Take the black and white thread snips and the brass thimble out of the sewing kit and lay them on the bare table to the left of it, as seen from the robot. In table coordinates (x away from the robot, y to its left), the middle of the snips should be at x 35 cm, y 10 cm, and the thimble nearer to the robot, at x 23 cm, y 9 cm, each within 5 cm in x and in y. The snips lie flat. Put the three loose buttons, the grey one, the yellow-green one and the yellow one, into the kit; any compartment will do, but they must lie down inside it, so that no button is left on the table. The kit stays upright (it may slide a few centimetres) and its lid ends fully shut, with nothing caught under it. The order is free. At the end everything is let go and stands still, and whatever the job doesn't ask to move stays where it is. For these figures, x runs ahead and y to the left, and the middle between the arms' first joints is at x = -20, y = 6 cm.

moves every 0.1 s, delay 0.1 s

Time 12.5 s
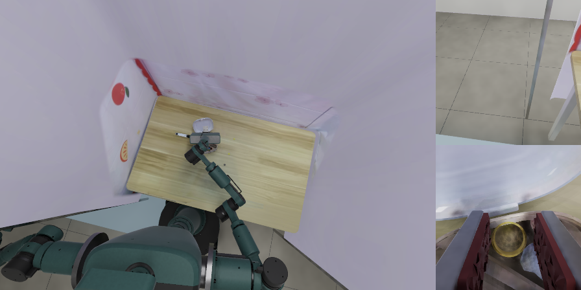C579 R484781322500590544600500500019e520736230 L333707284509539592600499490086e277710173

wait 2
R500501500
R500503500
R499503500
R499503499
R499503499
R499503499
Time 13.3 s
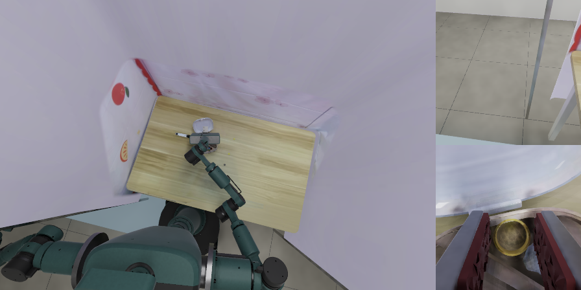C579 R484782322500590543600500500019e520736229 L333707284509539592600499490086e277710173

R500504500
R500504500
R500503500
R500503500
R500503500
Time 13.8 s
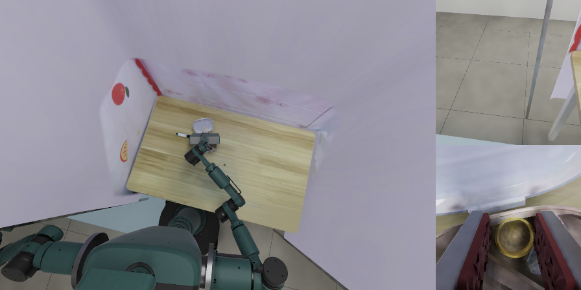C579 R484784322500590544600500501019e520736229 L333707284509539592600499490086e277710173

R500503500
R500503500
R500500500
R500500500
hold
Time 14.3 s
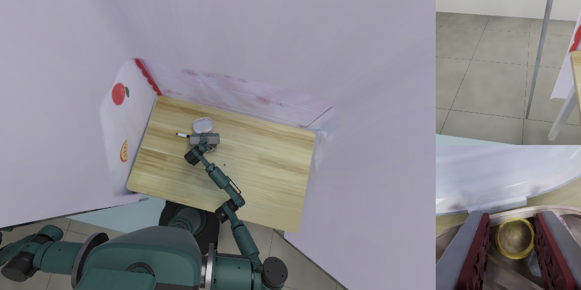C579 R483784322500590544600500501019e520737229 L333707284509539592600499490086e277710173

hold
R500501500500500500491
R500501500500500500491
R500500500500500500493
R500500500500500500495
hold
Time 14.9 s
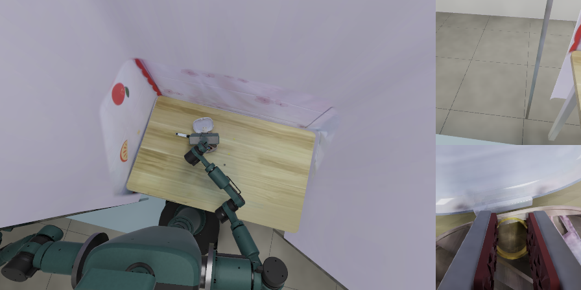C579 R483784322499590544600500501012e520737229 L333707284509539592600499490086e277710173

hold
R500500500500500500504
R500493500
R500486500
R490483492500502500500
R481482485500504500500
